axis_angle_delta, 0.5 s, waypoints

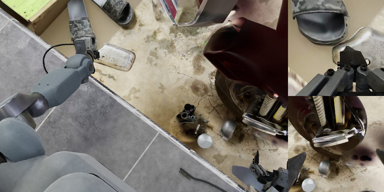R 414 -320 388, 77 24 -59, 30 -96 0, 101. L 402 487 80, 42 29 -86, 64 -77 5, 0. Camera 150 13 1499, 15 11 -98, 59 -80 0

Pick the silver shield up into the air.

left position: 0.5 -0.1 -0.4; rotation: -0.58 -0.70 -0.42 0.4
